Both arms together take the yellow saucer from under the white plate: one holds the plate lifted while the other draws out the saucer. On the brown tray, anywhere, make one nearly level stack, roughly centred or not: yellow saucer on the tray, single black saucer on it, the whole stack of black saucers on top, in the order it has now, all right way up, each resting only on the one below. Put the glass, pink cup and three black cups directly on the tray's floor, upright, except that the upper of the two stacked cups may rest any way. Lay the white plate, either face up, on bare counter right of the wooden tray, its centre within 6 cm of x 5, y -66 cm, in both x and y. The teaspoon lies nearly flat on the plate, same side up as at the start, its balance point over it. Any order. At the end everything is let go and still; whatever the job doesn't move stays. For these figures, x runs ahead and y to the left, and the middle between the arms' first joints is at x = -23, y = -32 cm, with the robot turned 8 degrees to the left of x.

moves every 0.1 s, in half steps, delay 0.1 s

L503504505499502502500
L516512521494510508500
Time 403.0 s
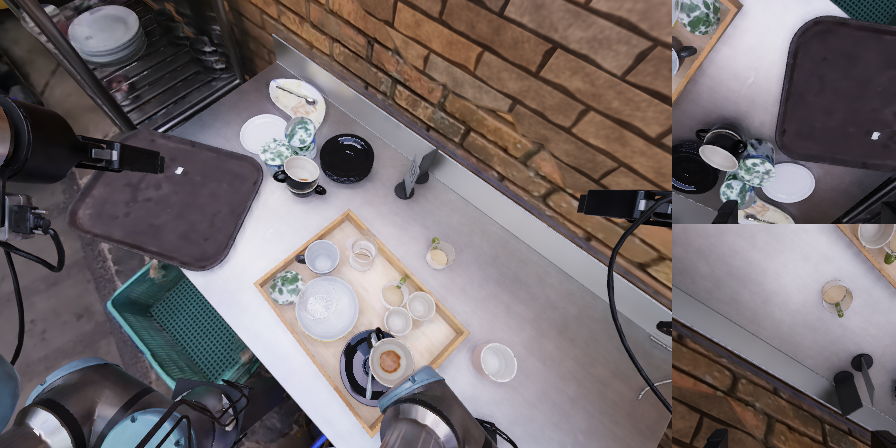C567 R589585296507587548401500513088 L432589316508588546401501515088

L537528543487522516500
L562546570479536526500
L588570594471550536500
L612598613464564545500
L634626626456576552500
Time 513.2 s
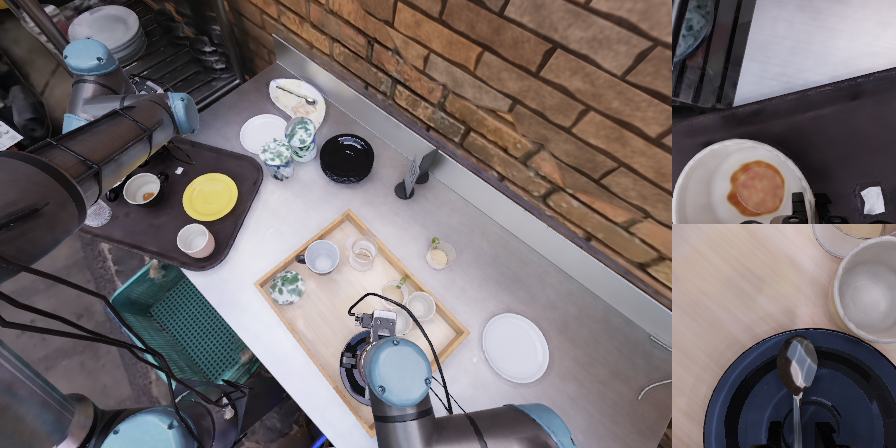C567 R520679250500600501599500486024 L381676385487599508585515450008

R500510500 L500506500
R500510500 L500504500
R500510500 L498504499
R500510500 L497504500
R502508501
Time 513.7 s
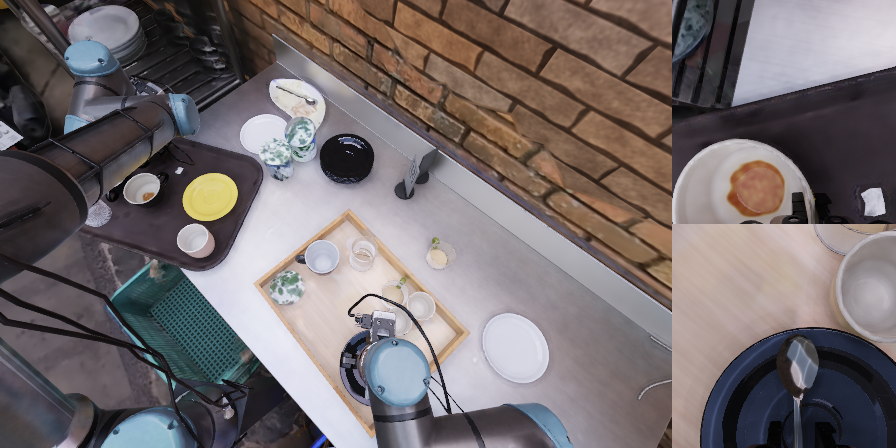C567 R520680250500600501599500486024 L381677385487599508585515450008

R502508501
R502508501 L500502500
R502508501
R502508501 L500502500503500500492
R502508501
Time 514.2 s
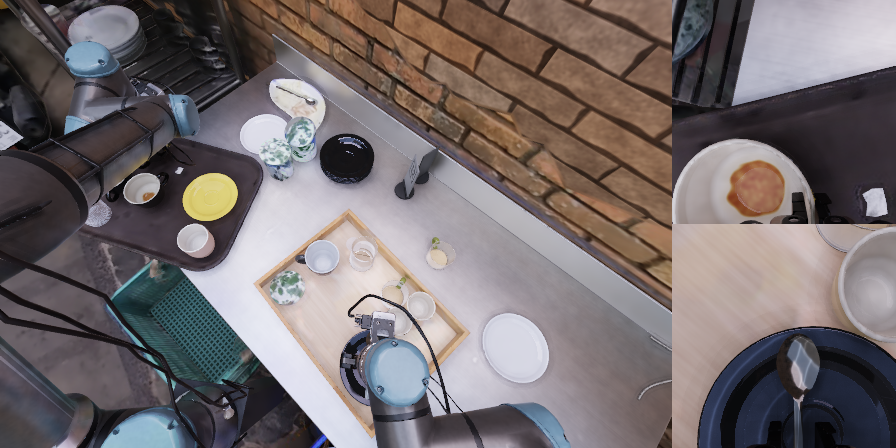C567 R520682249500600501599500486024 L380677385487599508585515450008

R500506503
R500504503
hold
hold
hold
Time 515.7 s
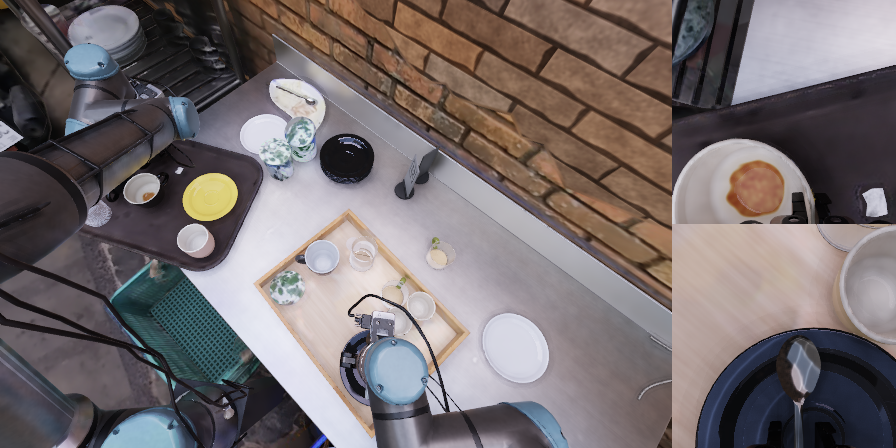C567 R520682250500600500599500486020 L380677385488599509585515450013

R500492500500498500485 L500496500500500500516
R498486499500500500492 L502494501
R500466497500500500493 L503480500
R498450499500500500493 L504468498
R511426499 L511450493
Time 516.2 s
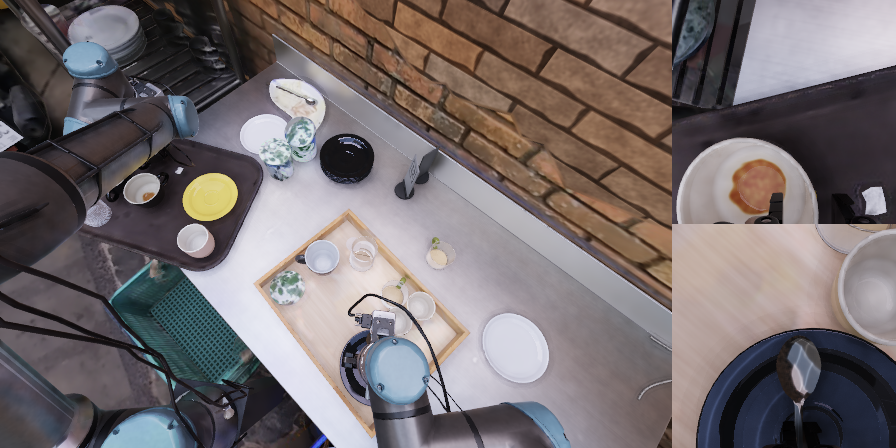C567 R521681250500600500599500487008 L380676385488599509585515450034

R524408499 L516436487
R547392499 L525424479
R565382499 L530414473
R579378497 L536410465
R585374497 L540410457
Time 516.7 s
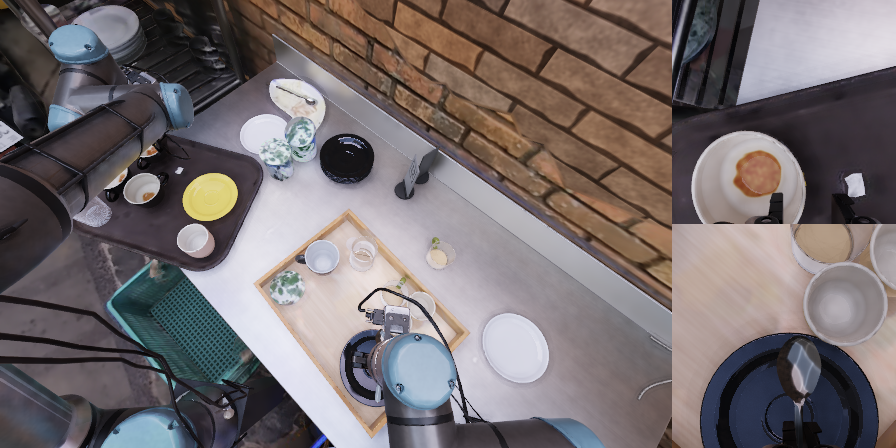C567 R525667250500600500599500487008 L383666383488599509585515450034

R589374495 L542412454
R589372495 L543412453
R566402494 L535434464
R545432495 L524456473
R524462496 L514476486
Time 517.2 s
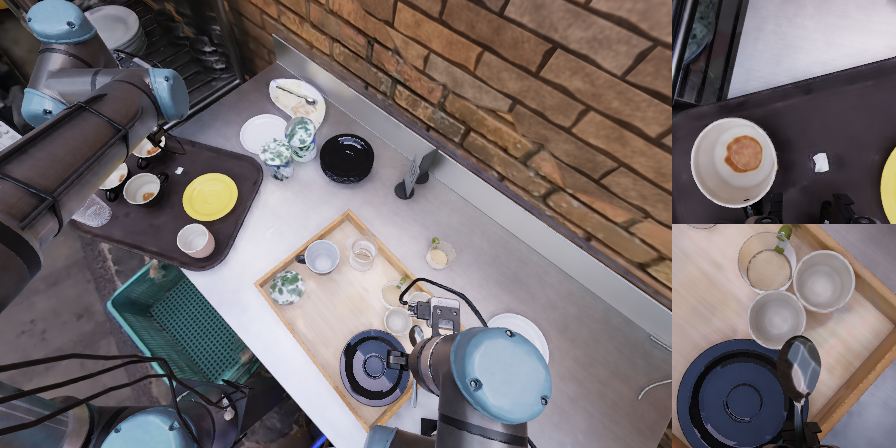C567 R538650250500600500599500487008 L389653377488599509585515450034

R513480497 L508490491
R506490499 L504498495
R503494500
hold
hold
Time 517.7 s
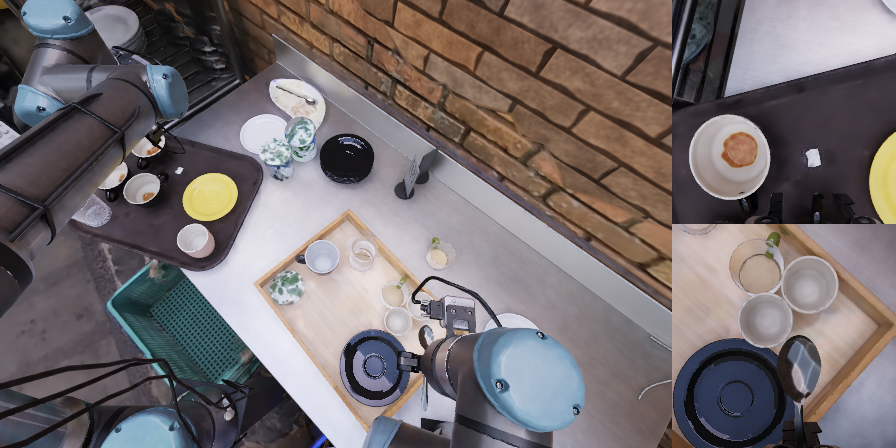C567 R541646249500600500599500487008 L390651375488599509585515450034

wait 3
R505506507500506500492
R524518524500522500492
R555534550500544500492
R594556571499572502492
R637578585499598502492
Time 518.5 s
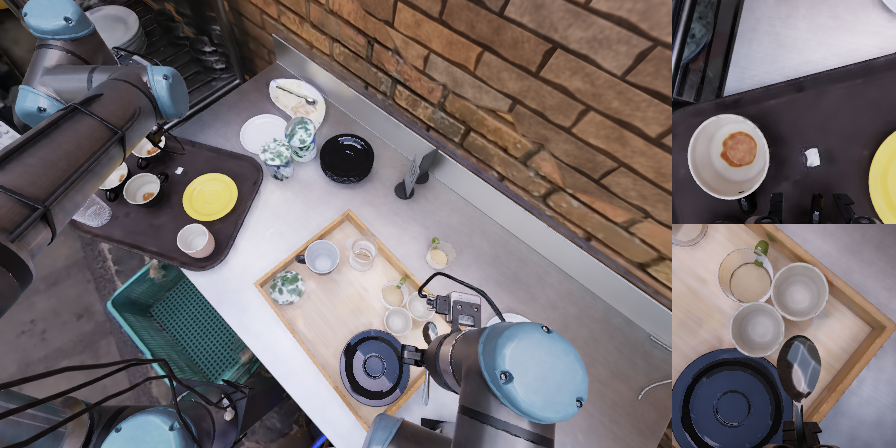C567 R543647252500600501598500479008 L390651375488599509585515450034

R674598584499620502492
R705614568500638500492
R721624542500648500492
R673598521500614500492
R670598496499614502492
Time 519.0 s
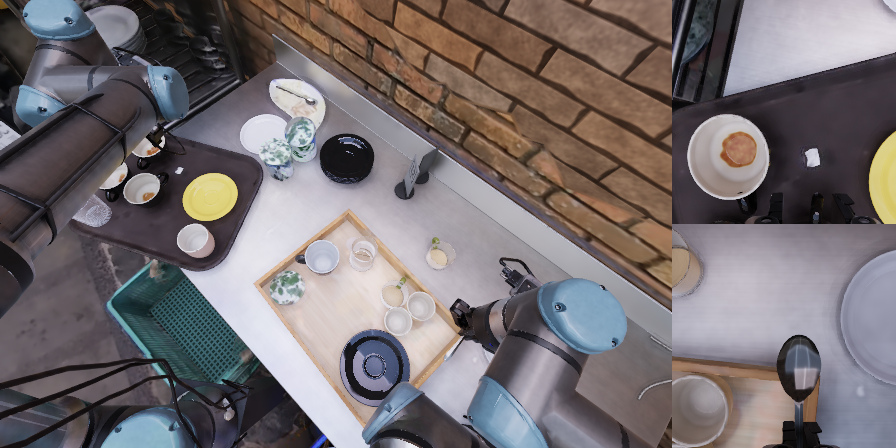C567 R569661264500600501567500426008 L390651375488599509585515450034

R659594474499610502492
R652594461499608502492
R635586454499600502492
R601568458500578500492
R565546467500552500492
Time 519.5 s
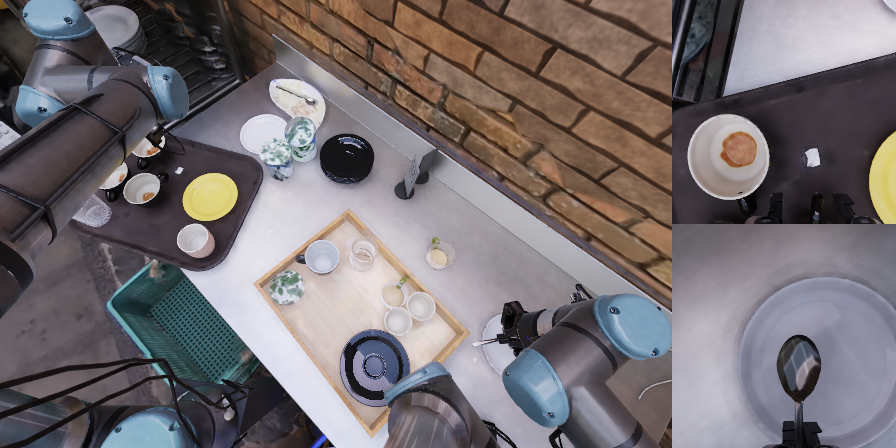C567 R593675262500600500517500401008 L390651375488599509585515450034

R538528479500530500492
R518516487500516500492
R508508493499508502492
R504504495
R500504497
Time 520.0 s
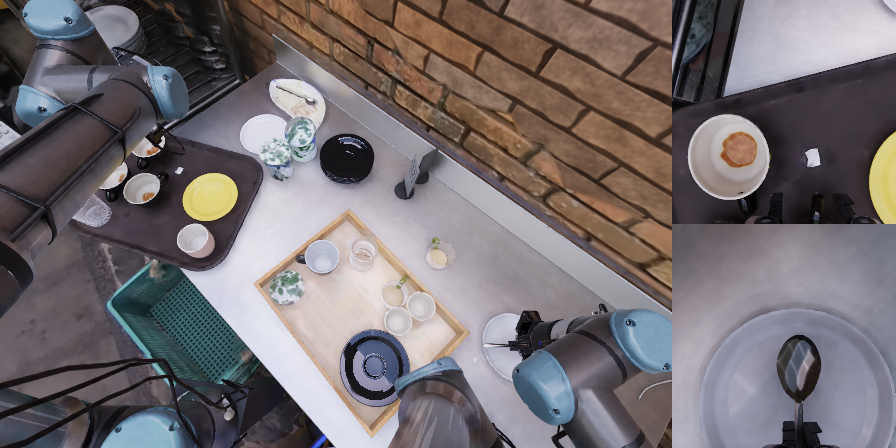C567 R599679258500600501499501400008 L390651375488599509585515450034

hold
hold
L522502495498502496500
L582510478497504487500
L668520448493508474500
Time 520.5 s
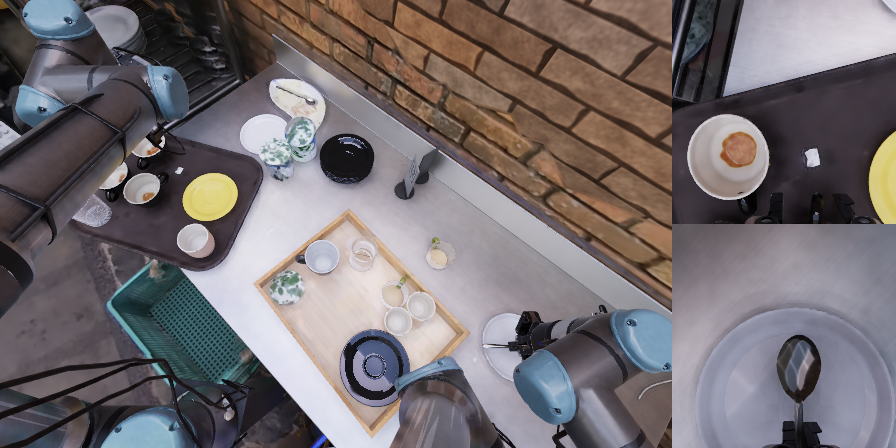C567 R599680258500600500498500400008 L391651375488599509585515450034

L763530404487512459500
L731526411489512463500
L786528366482514452500
L713520392485510465500
L761522338477512456500
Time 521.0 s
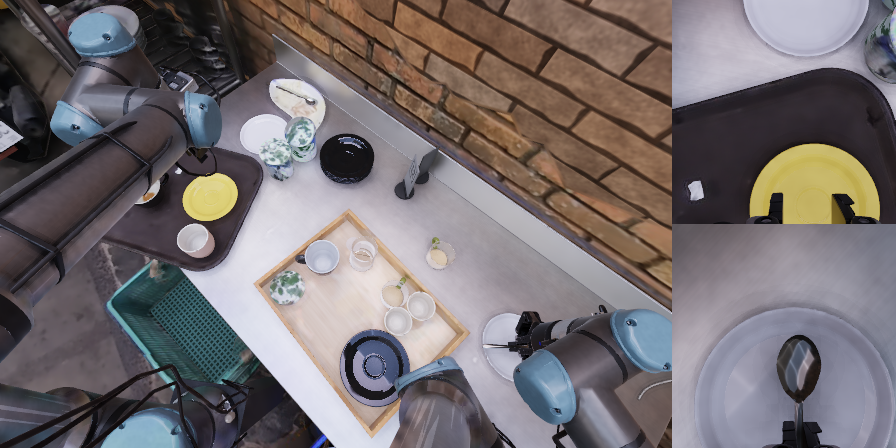C567 R599680258499600500498500400008 L423655363506600504583497445034

L698516369481510466500
L742514312471512459500
L680510350477510468500
L709508296466512462500
L652504340474508471500
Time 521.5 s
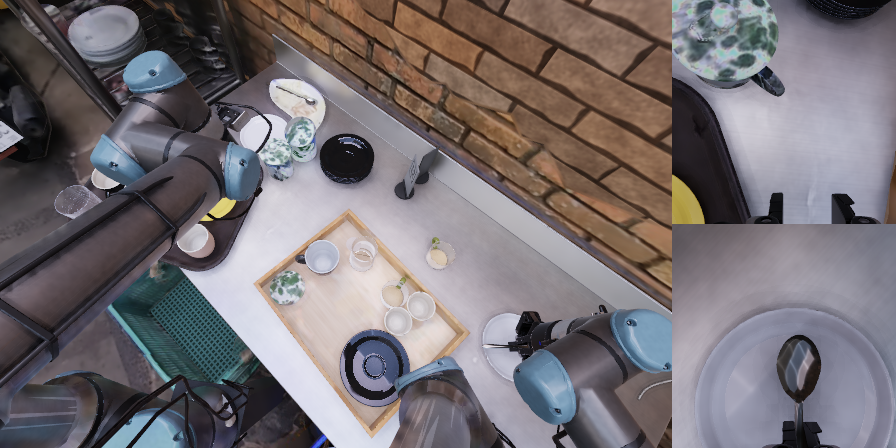C567 R599680258500600500498500400008 L457657341526596491577474442034

L667502296465510467500
L661498275461512469500
L625498316467510474500
L609496321466510478500
L576496358474506484500
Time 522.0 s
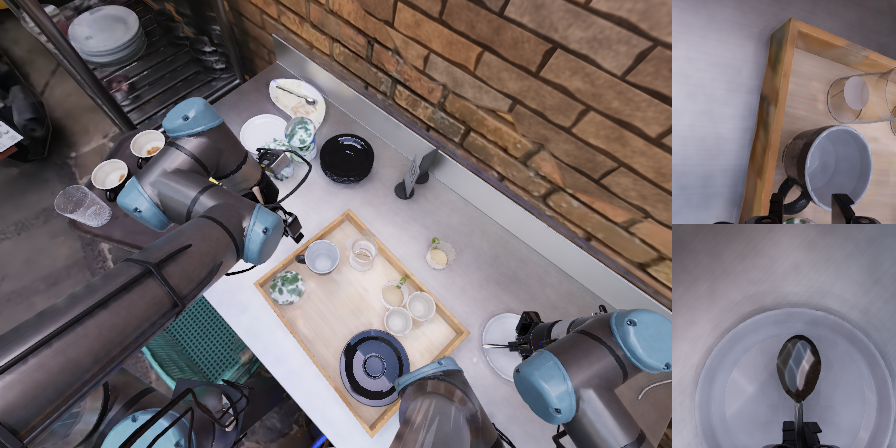C567 R599680258500600500498500400008 L481657312540588473568452444034

L549496401482504491500
L530498437489502494500
L515498466494502498500
L508500483
L503500493
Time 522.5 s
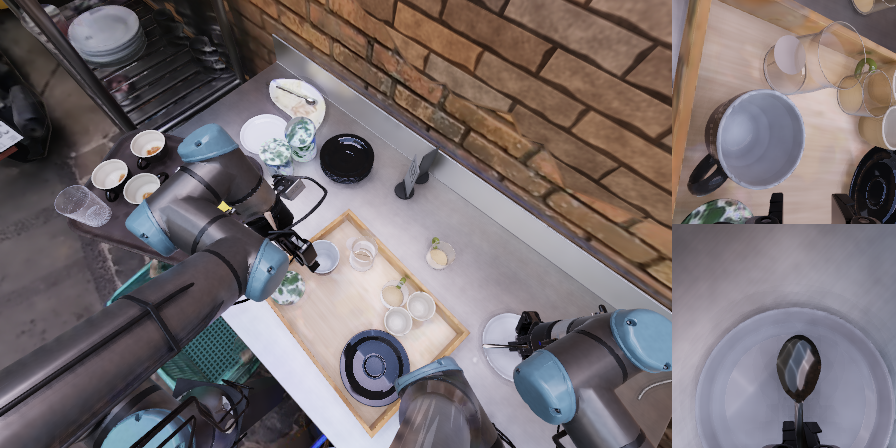C567 R599680258500600500498500400008 L489657298544583465564444448034

L501500496
hold
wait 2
L507506495500500497500
L525520479497502495500
L551540456493502489500
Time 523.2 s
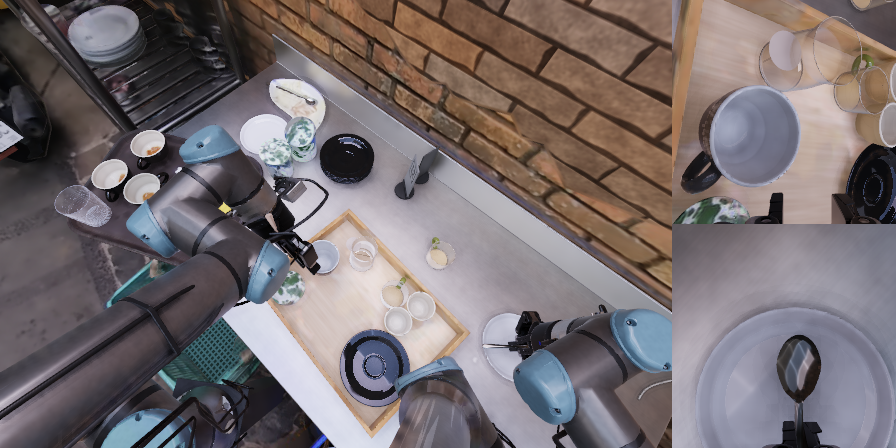C567 R599680258500600500498500400008 L489657296544582464564443448034

L575560427490506484500
L590574395487508482500
L593578369484510479500
L585574350481512479500
L569564345478512480500
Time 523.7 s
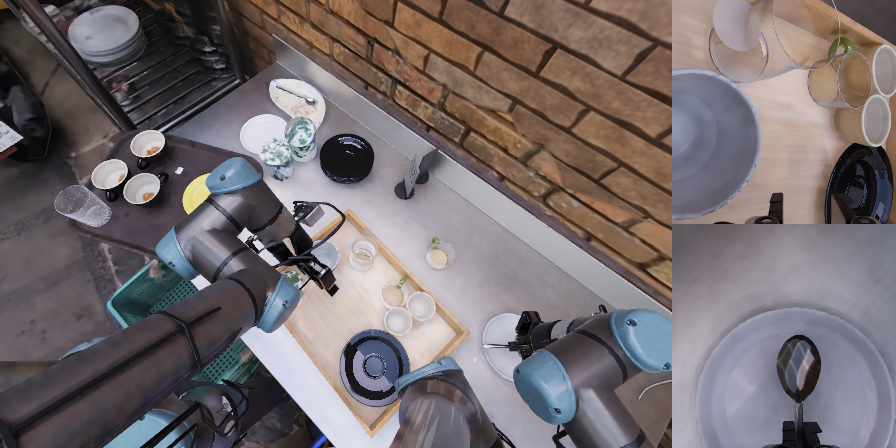C567 R599680258500600500498500400008 L500666285549576458557436449034

L550550355481512482500
L532534384483510486500
L517520421489506491500
L509512453494504495500
L504506475
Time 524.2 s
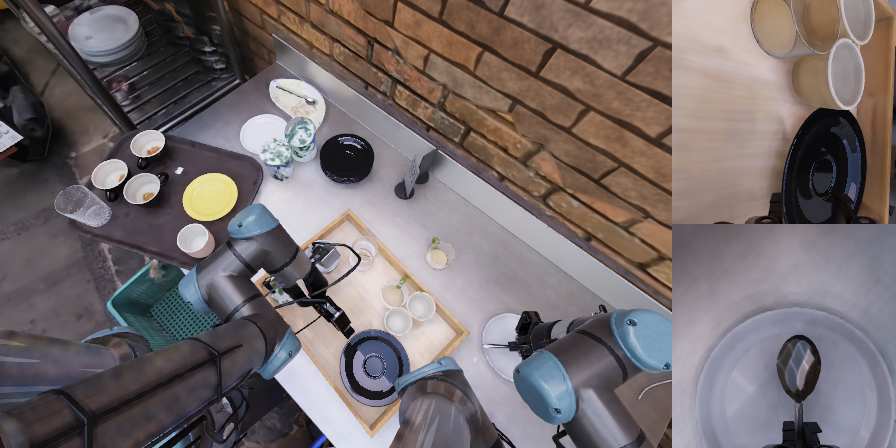C567 R599680258500600500498500400008 L508673265553568449549427453034

L503504490
L501502496
hold
hold
hold
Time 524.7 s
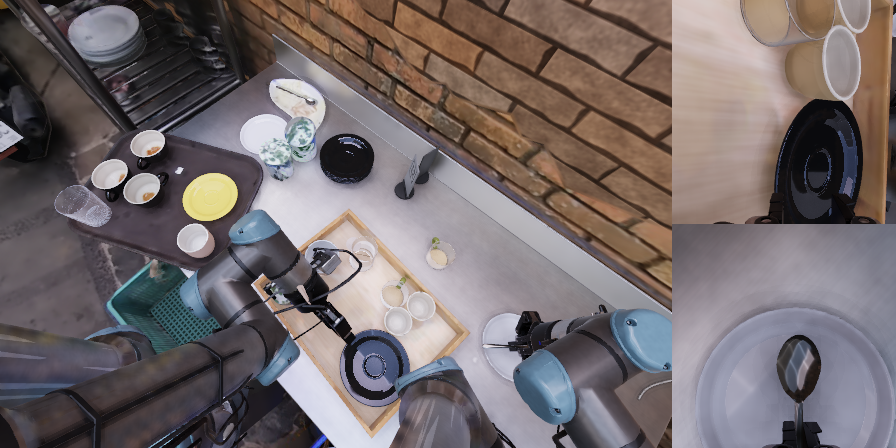C567 R599680258500600500498500400008 L508673263553567448548426453034

hold
R500508500 L503508500500500500482
R498518499 L503514500500500500482
R498526499 L504520498500500500482
R496530499 L505522497
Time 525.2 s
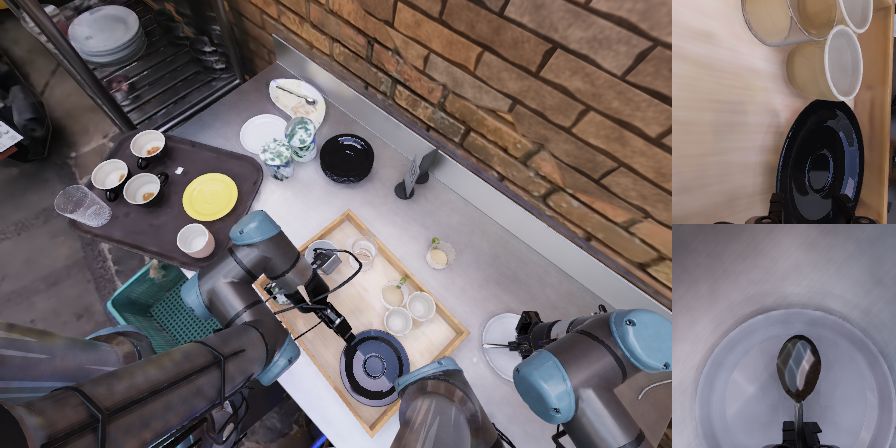C567 R599680258500600500498500400008 L508674263553567448548426453027

R496526499 L504520498
R497520500 L504520495
R497512500 L504520495
R497508500 L504520495
R497504500 L504518495
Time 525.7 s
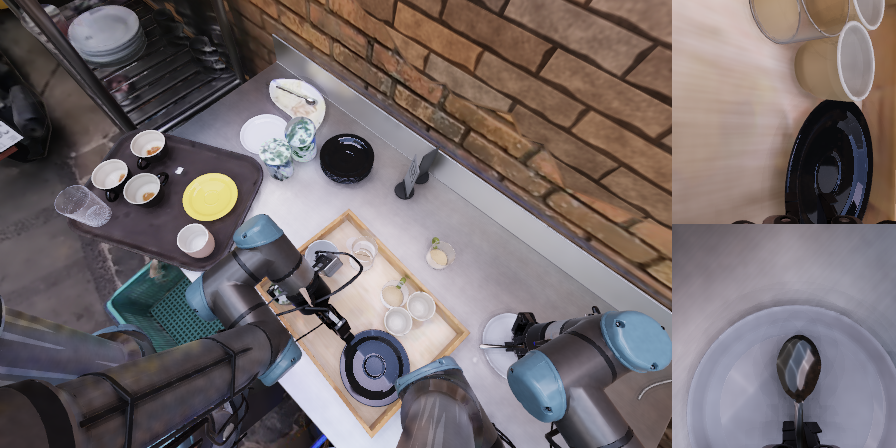C567 R599684258500600500498500400008 L509677263553567448548426453016

L505518497
L505516497
L504514498
L503512497
L504512495
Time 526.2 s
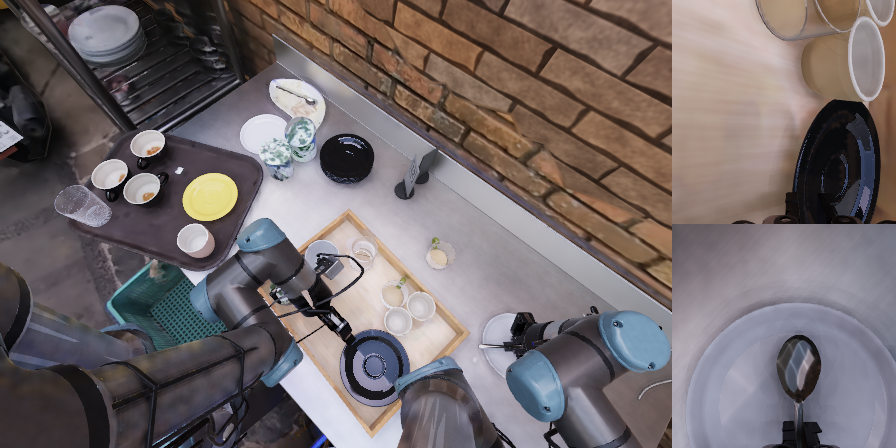C567 R599684258500600500498500400008 L510680262553567448548426453016

L504510495
L504508495
L504508495
L505508497
L505508497
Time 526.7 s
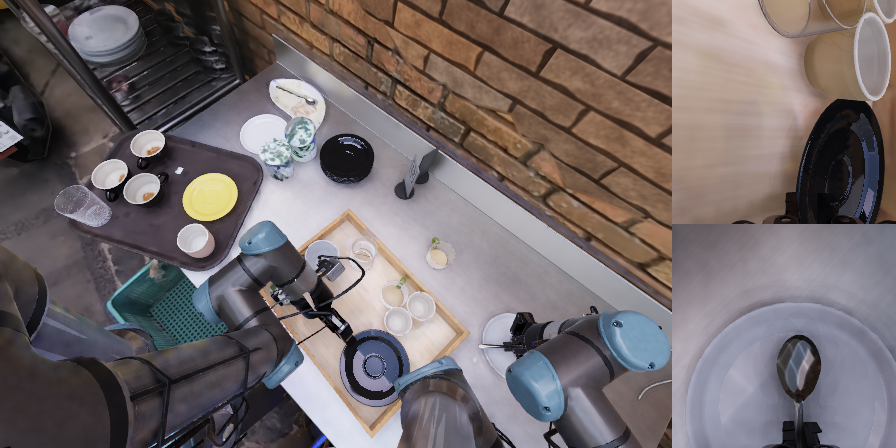C567 R599684258500600500498500400008 L510681261553567448548426453016

L504506498
L503506497
L503506497
L503506497
L504506495
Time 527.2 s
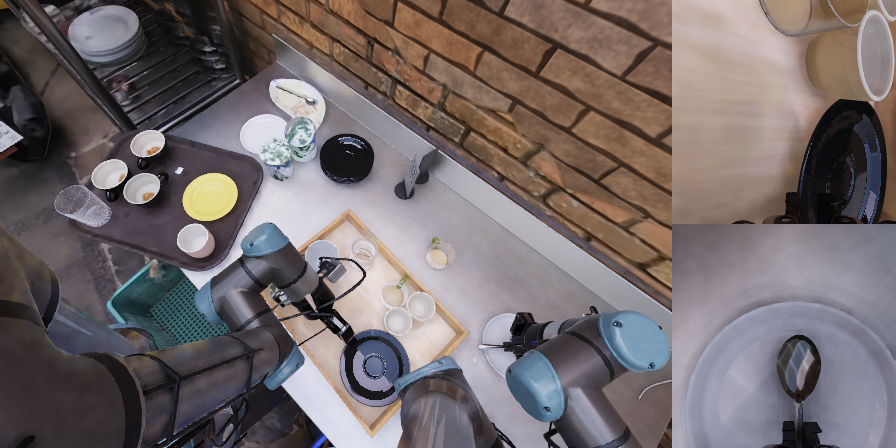C567 R599684258500600500498500400008 L511682261553567448548426453016

L504506495
L504506495
L503506497
L501504498
hold
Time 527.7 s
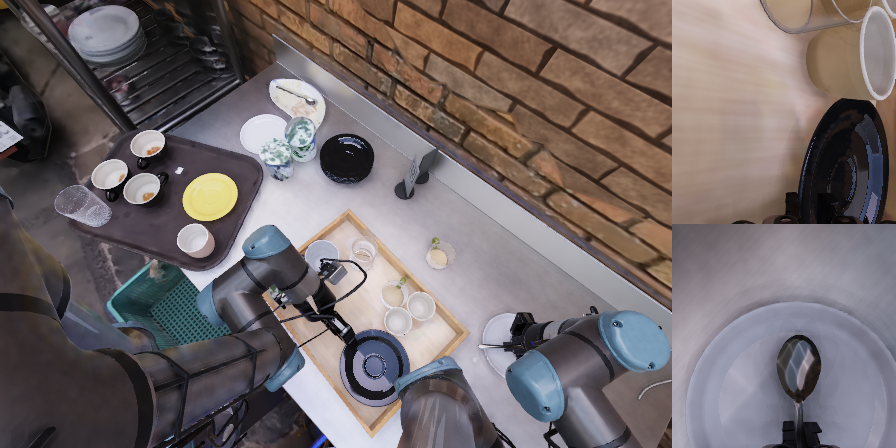C567 R599684258500600500498500400008 L511683260553567448548426453016

hold
hold
R500498500500500500514
R500498500500500500512
R500492500500500500512
